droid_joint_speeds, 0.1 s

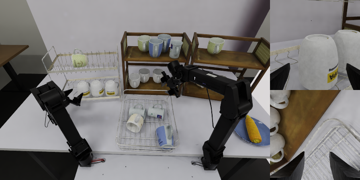R joints 26 93 78 -41 -1 82, 373 -114 128, 49 27 -83, -67 -49 -55, 38. L joints 46 107 32 74 71 2, 357 436 102, 91 -43 0, -43 -91 -1, 88. Camera -322 50 704, 76 2 -65, 2 -100 0

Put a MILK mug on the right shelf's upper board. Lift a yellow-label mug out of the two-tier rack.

[-0.16, 0.00, 0.18, -0.61, -0.65, 1.09, 0.56, 0.00, 0.00, 0.00, 0.00, 0.00, 0.00, 0.00]
